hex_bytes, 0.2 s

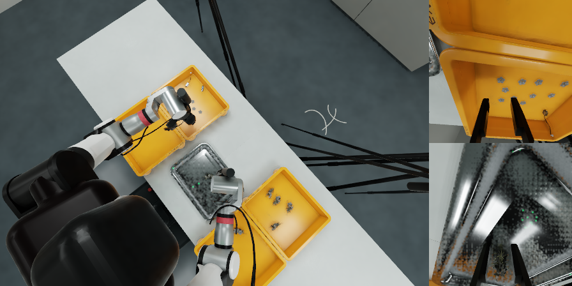R 11 998 -11, 1 100 0, -35 0 -94, 34. L -143 936 306, -6 100 -7, -76 0 65, 31. Camera 1019, 0 98 18, 100 0 0

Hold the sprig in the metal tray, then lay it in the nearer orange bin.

8108057FA7F27F57FCCC58008008008008008005C3
